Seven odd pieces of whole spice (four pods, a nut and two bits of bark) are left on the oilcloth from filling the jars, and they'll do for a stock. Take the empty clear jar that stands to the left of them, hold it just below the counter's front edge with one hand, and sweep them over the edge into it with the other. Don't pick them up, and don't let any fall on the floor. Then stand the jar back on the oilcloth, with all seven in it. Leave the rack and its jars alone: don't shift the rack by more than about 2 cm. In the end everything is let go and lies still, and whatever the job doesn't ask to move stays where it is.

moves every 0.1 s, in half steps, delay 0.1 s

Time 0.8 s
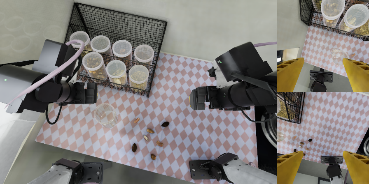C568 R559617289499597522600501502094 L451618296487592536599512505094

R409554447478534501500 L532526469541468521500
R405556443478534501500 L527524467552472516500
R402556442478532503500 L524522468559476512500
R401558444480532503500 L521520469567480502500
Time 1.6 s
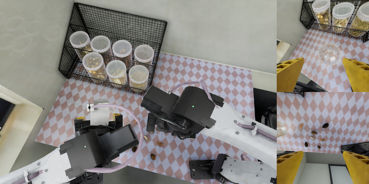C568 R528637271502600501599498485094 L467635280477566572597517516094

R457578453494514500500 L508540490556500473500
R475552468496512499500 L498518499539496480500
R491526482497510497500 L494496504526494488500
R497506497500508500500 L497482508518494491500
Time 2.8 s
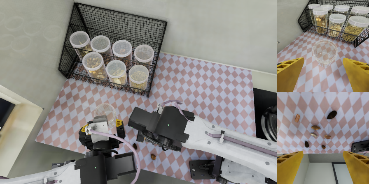C568 R522648264502600498598497478094 L469643278485548586599501517094

L497492503506500500500
L497492503506500500500
L499492504
L499494504
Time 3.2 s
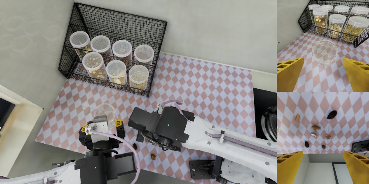C568 R521648264502600498598497478094 L469643278485548587599501517094

L499494504
L497494503
L497494503
L497494503
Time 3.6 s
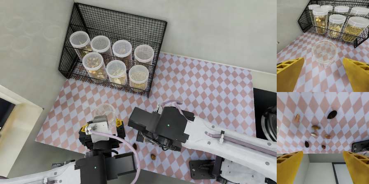C568 R521648264502600498598497478094 L469643278485548587599500517094

L497494503
L497494501
L497494501
L497494501
L497494501
L497496501
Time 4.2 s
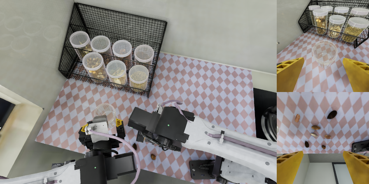C568 R521648264502600498598497478094 L469642278485547587599500517094

L494516517
L489538530501498503500
L482556538497500514500
L480566538494502523500
L484570535491506525500
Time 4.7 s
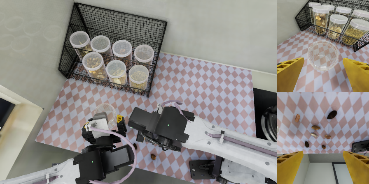C568 R521648264502600498598497478094 L470648284486545588598491520094

L484574533489508524500
L484560526488508523500
L486548521488508523500
L492530510490508518493
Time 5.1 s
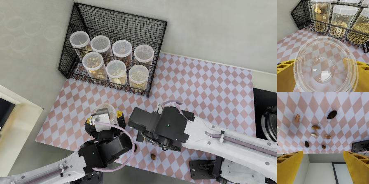C568 R521648264502600498598497478094 L468657290484544588598496520094

L495520502492508512493
L498514499493506508486
L498510499494504504486
L503514499496502501486
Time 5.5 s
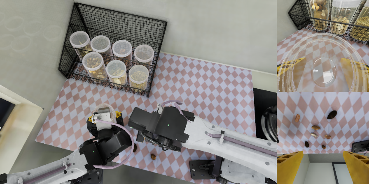C568 R521648264502600498598497478094 L467660291484545588598501518082

L505520498499502497486
L505518498499502497493
L502520494496502499493
L500520494492502499493
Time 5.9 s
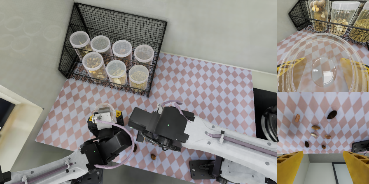C568 R521648264502600498598497478094 L468659291484543589598500518082

L498520493491504501490
L500520494492504499490
L501520492491504501490
L501520492491504501490
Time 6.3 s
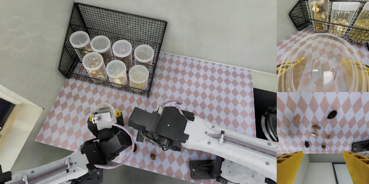C568 R521648264502600498598497478094 L468659292484542589598500518082

L501520492492504499490
R500500500500500500460 L514474486493508495490
R500500500500500500460 L527428478494512492490
R500500500500500500460 L555424439499530485490
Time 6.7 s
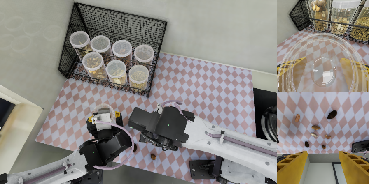C568 R521648264502600498598497478064 L466659289483545588599505516082

R500500500500500500460 L581438408502544475490
R498510495500496500467 L579470379503550480490
R497522490500494500487 L575480372502546477490
R499530485499492497500 L580476369501542468490
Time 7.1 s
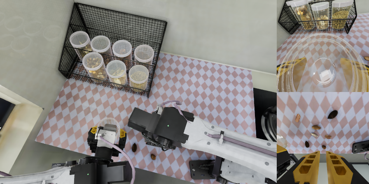C568 R521649264501600498598498479011 L475653272509548587598511484082

R502532484499492497500 L581478365496540465490
R499532485499492497500 L578482362490540463490
R501534485499490497500 L574484356487542466490
R499534485499490497500 L570488355488546474490
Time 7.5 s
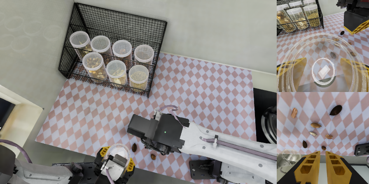C568 R520654261501600498598499482010 L487652249539547579588508453082

R502536484499490497500 L569490353491550484490
R502536484499490497500 L567530388494540492490
R502536484499492496500 L565568425503530499490
R502536484498492495500 L556602469516518510490
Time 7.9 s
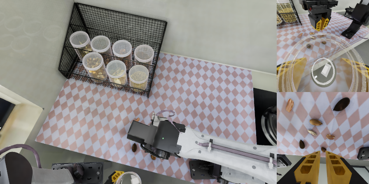C568 R520659258500600499599499487010 L499656226563547562573492432082

R502536484498492495500 L543622498524512517490
R503558486499496496500 L551628505522506516490
R503580486 L560626498517506512490
R508570488498502493500 L544602524518504515490
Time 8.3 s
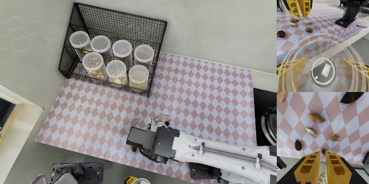C568 R519667256499600499600500491010 L510677221567546558569490428082

R513544494498502493500 L530576549519504517490
R507524498 L516538557516504514490
R507520498 L499524557517504519490
R509516499 L494514536515506518490
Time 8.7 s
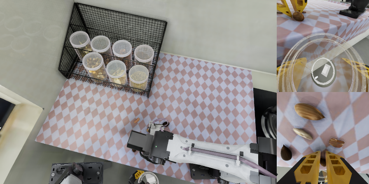C568 R520674255501600499600499492010 L516688227567544560569492428082

R509514499 L496512524510502514490
R509514499 L494510523509498512490
R509514499 L494508523506496506490
R509514499 L495508521506494506490
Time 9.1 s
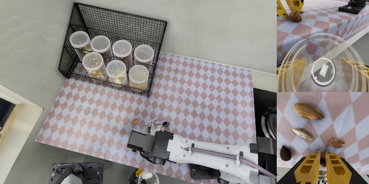C568 R520674255501600499600499492010 L517688227567546558566497425082

R509512499 L494508523505494504490
R509514499 L495508521505494504490
R509514499 L495508521505494504490
R495494477500500500500 L495508521505494504490
R481476457501498503500 L494508523505494504490
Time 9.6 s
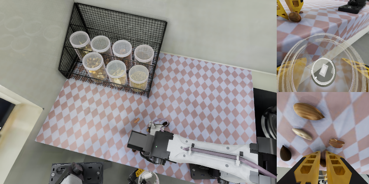C568 R520674255501600499600499492010 L517688227567546558566497425082

R490484437497508501500 L495508521505494504490
R500492434498522499500 L494506523505494504490
R503502456497524501500 L495506521505494504490
R508516477498520499500 L494506523505494504490
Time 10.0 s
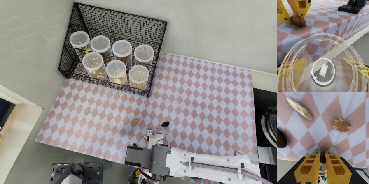C568 R519674245502600500600498492010 L517688227568546558566497425082

R508512494498514499500 L495506521505492504490
R510512497497508497500 L495508521505492504490
R510512497498506495500 L495506521503492503490
R508512496498504495500 L497506520503494503490
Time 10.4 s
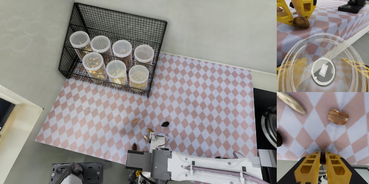C568 R519674244501600500599499487010 L517688227568546558566498425082

R510512497498504495500 L497506520503494503490
R508512496 L495506521505494504490
R508512496 L495506521505492504490
R510512497 L495506521505492504490
R508512496 L496506522503494503490
R495498479499504497500 L497506520503494503490
R478484460498506499500 L495506521505492504490
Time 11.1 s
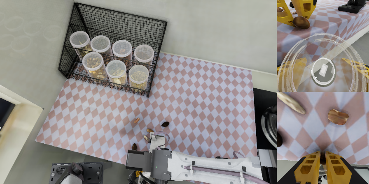C568 R519674244501600500599499486010 L517689227568546558566498425082

R481486445477506505500 L495506521503492503490
R484490443456508510500 L496506522503492503490
R484466461461506509500 L497506520503492503490
R483438477474504508500 L497506520503492503490
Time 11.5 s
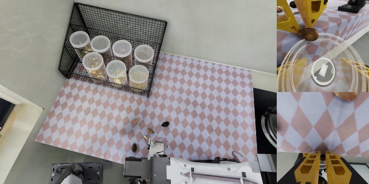C568 R517673237500600491599499486010 L517689227568546558566498425082

R496426535493508508500 L497506520504492501490
R502426590507512511500 L497506520504492501490
R531458628515514505500 L496506522503492503490
R549488638520510498500 L495506521503492503490
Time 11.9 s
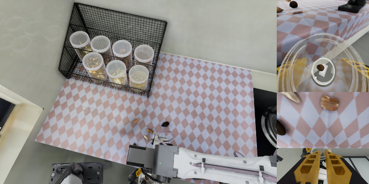C568 R520666242499599485598498478010 L517689227567546558566498425082

R546498648524508498500 L496506522503492503490
R544500653525506496500 L497506520504492501490
R533530594517500493500 L497504520504492501490
R522564533510494491500 L495506521503492503490
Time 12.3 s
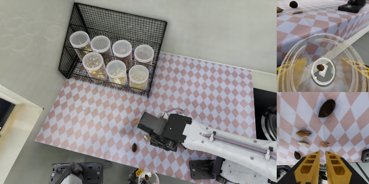C568 R526665265498600496595500468010 L517689227567546558566498425082

R518564498501492490500 L495506521503492503490
R522544491498496489500 L497506520504492501490
R498512476501498498500 L497506520504492501490
R484498456504500501500 L496506522504492501490
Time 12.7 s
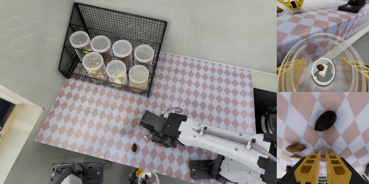C568 R529673266501600498596498471010 L517689227567546558566498425082

R480498438 L495506521503492503490
R478494437501510503500 L495506521505492504490
R471492439501516504500 L495506521503492503490
R462488440502518507500 L497504520504492501490
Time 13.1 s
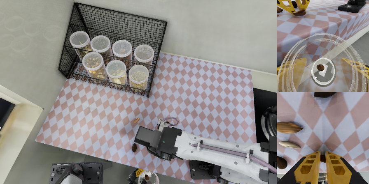C568 R525674256502600498597497475010 L517689227567546558566498425082

R461488437502520507500 L497506520504492501490
R461488437501522504500 L497504520504492501490
R480500459499520502500 L496506522503492503490
R500514481499518497500 L496506522503492503490
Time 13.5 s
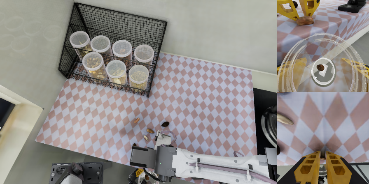C568 R522674245501600499596498471010 L517689227567546558566498425082

R508514496499514497500 L497506520504492501490
R511512498499508496500 L497506520504492501490
R511510498499504496500 L495506521503492503490
R511510498499504496500 L495506521503492503490
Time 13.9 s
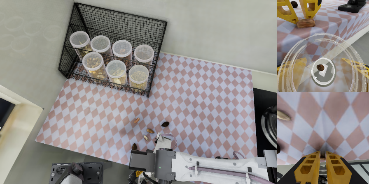C568 R521674244500600499594499466010 L517689227567546558566498425082

R511510498498504495500 L496506522504492501490
R511510498498502495500 L497504520504492501490
R511510498 L495506521503492503490
R511512498498502495500 L495506521503492503490
R511510498 L497506520504492501490
R492498480499506497500 L497504520504492501490
R473488463501508498500 L496506522503492503490
R469488449480508508500 L495506521503492503490
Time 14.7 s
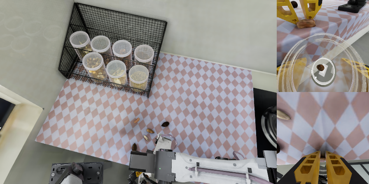C568 R521674242500600499594499466010 L517689227567546558566498425082

R471490450461508516500 L497506520504492501490
R477464464465506515500 L497504520504492501490
R485438478475504510500 L496506522504492501490
R499424532491504507500 L496506522503492503490
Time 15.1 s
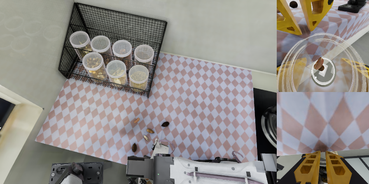C568 R518673235497599488593498464010 L517689227567546558566498425082

R506420585503506510500 L495506521503492503490
R526446624511506506500 L495506521503492503490
R537470636514500503500 L496506522504492501490
R541486644515496499500 L497504520504492501490
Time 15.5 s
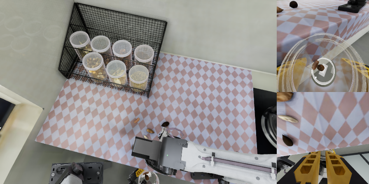C568 R522664247496599487590498457010 L517689227567546558566498425082

R544488647515492499500 L495506521503492503490
R543488649516490497500 L495506521503492503490
R547490650515488495500 L497504520504492501490
R549492651515490495500 L497504520504492501490
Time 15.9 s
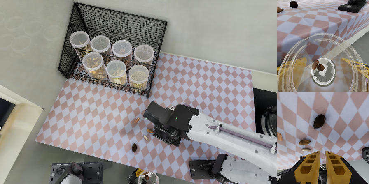C568 R530664270497600493589499454010 L517689227567546558566498425082

R551492651517490495500 L497504520504492501490
R534532590510490495500 L497504520504492501490
R517572529503488492500 L497506520504492501490
R511568493496490492500 L497504520504494501490
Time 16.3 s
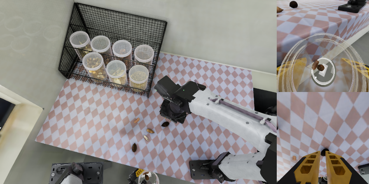C568 R536666290498600500589502454010 L517689227567546558566498425082

R517550483493494491500 L497504520504494501490
R494514475 L495506521503494503490
R478498460504496501500 L495506521503492503490
R472496441 L495506521503492503490
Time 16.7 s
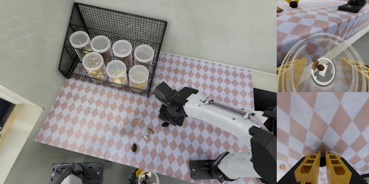C568 R537674287501600497591498458010 L517689227567546558566498425082

R470492441503500503500 L495506520504494501490
R470492441 L497504520504494501490
R470494441501502503500 L495506521503494503490
R470492441 L495506521503492503490
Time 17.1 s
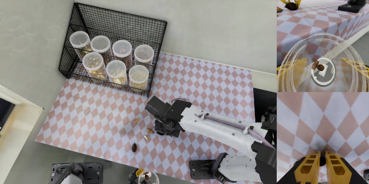C568 R532674276502600498593497463010 L517689227567546558566498425082

R473494439501502503500 L495506521503492503490
R473494439501502503500 L495504520504494501490
R473494438501502503500 L497504520504494501490
R473492438501502504500 L495506521503492503490
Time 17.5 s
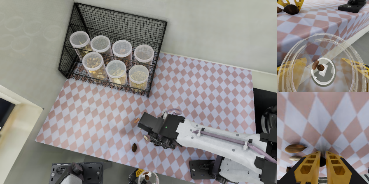C568 R527674265502600498595497468010 L517689227567546558566498425082

R475492438501500504500 L495506521503494503490
R466490441502500505500 L495504520504494501490
R457488440502498507500 L495506521503494503490
R459488441501498504500 L495506521503492503490
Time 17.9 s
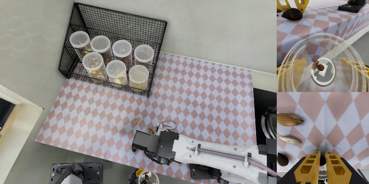C568 R523674253502600499596498473010 L517689228567546558566498425082

R461488442501498504500 L495506521503494503490
R480504461499502502500 L495504520504494501490
R505520480499506497500 L495506521503494503490
R510518495499508496500 L495506521503492503490
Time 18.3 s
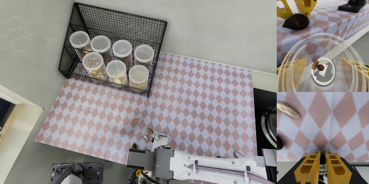C568 R520673244500600499597500477010 L517689228567546558566498425082

R514514496498506493500 L495506521503494503490
R511510498498504493500 L495504520504494501490
R511510498498502495500 L495506521503494503490
R510510497498502495500 L495506521503492503490
